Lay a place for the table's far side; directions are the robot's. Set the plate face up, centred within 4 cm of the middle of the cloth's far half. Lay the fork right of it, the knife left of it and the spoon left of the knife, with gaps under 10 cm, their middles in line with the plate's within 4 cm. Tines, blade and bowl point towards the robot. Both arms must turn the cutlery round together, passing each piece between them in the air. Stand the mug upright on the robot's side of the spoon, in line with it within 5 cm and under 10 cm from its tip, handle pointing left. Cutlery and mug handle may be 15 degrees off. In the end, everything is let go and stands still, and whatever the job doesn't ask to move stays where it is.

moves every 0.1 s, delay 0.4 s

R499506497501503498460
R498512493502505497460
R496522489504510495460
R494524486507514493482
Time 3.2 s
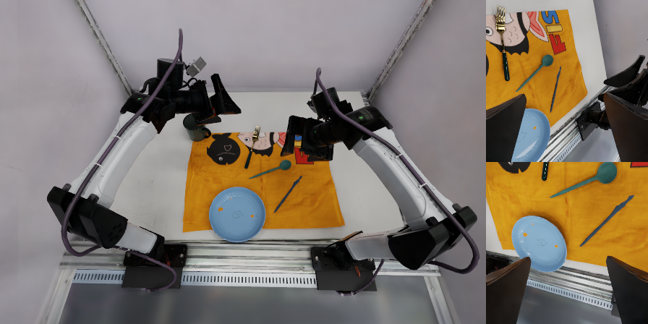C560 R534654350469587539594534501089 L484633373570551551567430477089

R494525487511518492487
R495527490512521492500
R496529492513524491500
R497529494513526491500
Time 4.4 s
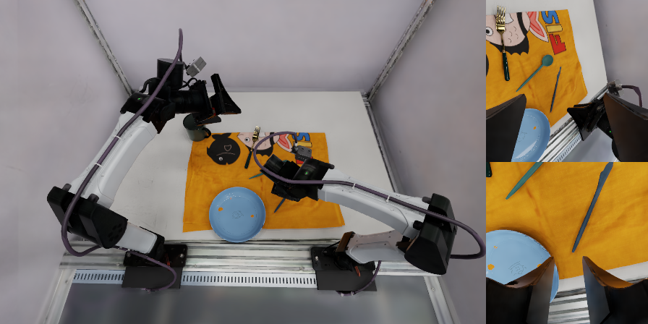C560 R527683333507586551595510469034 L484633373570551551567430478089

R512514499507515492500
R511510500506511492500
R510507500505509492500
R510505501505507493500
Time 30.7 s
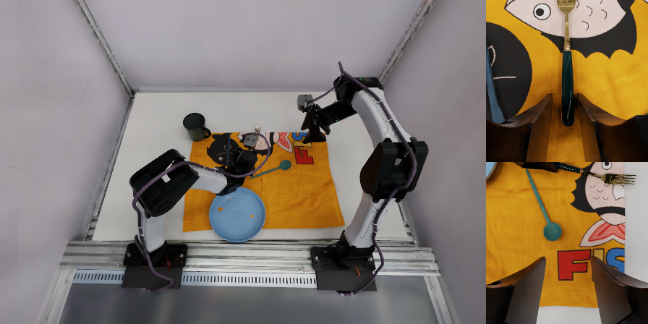C560 R544668379427568503502498600053 L498708376521551583597500475029

R488496494495500500500 L498504498498501502488
R486496494495500500500 L498504498498501502488
R486496495495500500500 L498503498498501502488
R486496496495501500500 L498489498
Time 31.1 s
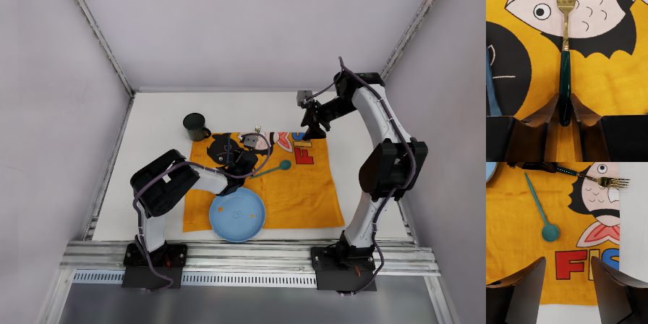C560 R543665380427568503501497600053 L499708376521551584597500476013

R487496496496501500500 L498474498
R487496495495501499500 L499467498
R487495497496501499500 L500461499
R486497497496500499500 L506455504502504497490
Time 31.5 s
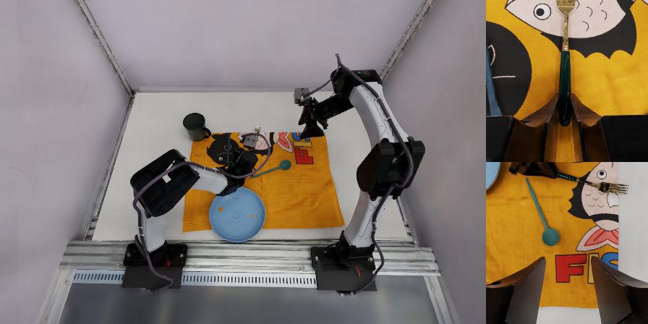C560 R541663381427568502501498600053 L499708376521551584597500476013

R486501496496500500500 L511449508504507494490
R486504495496501500500 L515448511505515492490
R485504496496501500500 L519447513507522490490
R485505497497501500500 L519447517508526489490
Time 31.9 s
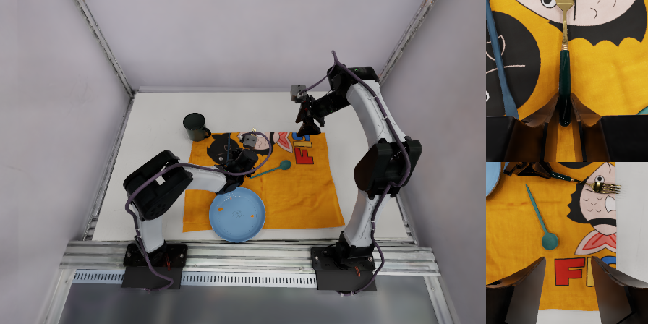C560 R538661382427568502501498600053 L495707373516558580597506476013

R485506498497500499500 L519450516508529489490
R485506499 L521453513508532489490
R485507499497501499500 L522454511509534489490
R486508500 L522453511509534489490
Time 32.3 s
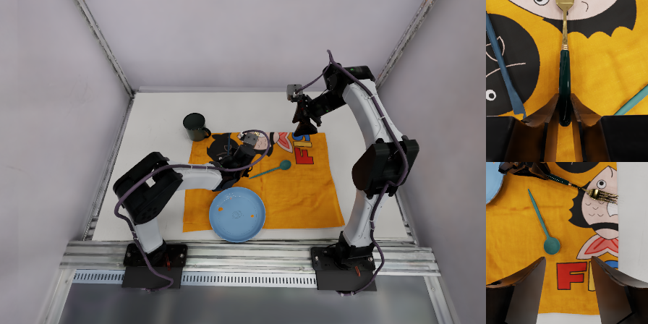C560 R535662381427568501501500600053 L495703372527562574592505462013

R487508500 L523450511510535488490
R488510500 L524448513511535488490
R488513498 L526445516512535487490
R488514497 L527446517512535487490
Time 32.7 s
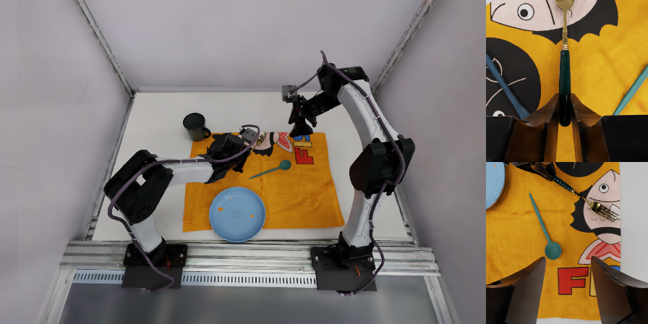C560 R532663381427569500501501600053 L495702373543564564582502443013

R488514497 L525452515511535489490
R488513497 L522462513509536490490
R488513497 L519469510508536492490
R485524497 L517471509507536492490
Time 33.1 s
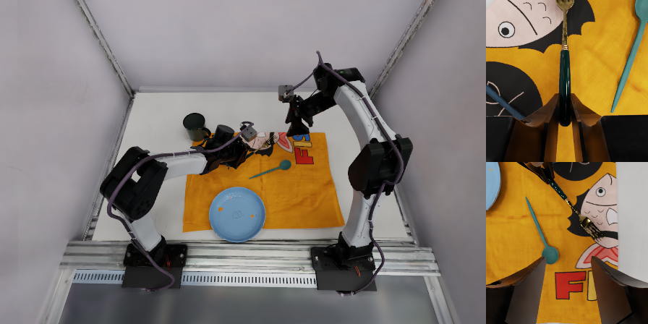C560 R530664382427569501502500600053 L496698374561563548564497423013

R481534498 L517470508507536491490
R481540498 L516469506508530491490
R483536500 L513471503507524491490
R487527502 L510473500507517491490
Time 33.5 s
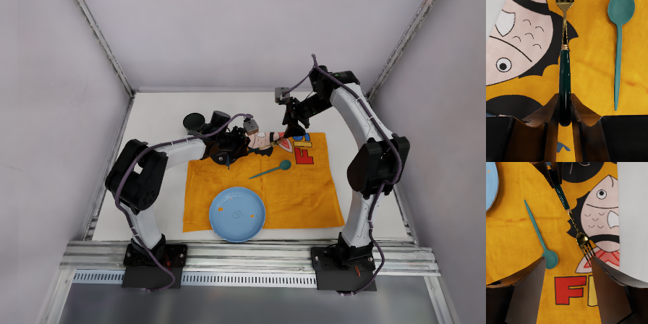C560 R527667383427569501502501600053 L499695378574561529540495409013

R490522502 L510473503507515491490
R491520501 L510472507507513491490
R491518498 L510471510508511491490
R492517497 L510471510508511491490
